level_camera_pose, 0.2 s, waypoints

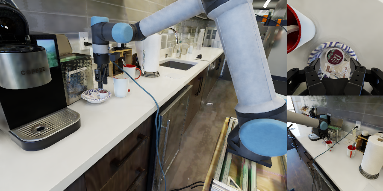R -186 282 742, 1 100 0, -10 0 -100, 62. Camera 378, 3 41 91, 100 -6 0
R453570435501600500490500400062

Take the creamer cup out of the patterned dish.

R453578436501600500490500400062
